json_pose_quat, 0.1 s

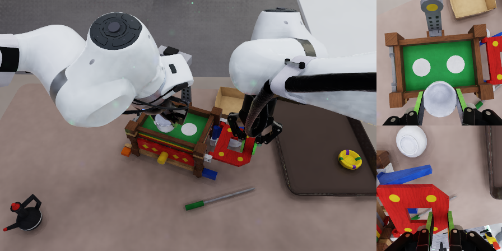R 445 -197 118, -30 6 -95, -30 -96 3, 26. L 468 19 199, 32 -12 -94, -36 -93 -1, 53. Camera 12 -52 743, 63 2 -78, 3 -100 0
{"right": {"position": [0.445, -0.197, 0.118], "rotation": [0.009, -0.977, 0.150, 0.153], "gripper": 0.026}, "left": {"position": [0.468, 0.019, 0.199], "rotation": [0.029, 0.968, -0.180, 0.173], "gripper": 0.053}}

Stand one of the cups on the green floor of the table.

{"right": {"gripper": 0.000}, "left": {"position": [0.497, 0.028, 0.201], "rotation": [0.029, 0.969, -0.176, 0.173], "gripper": 0.014}}
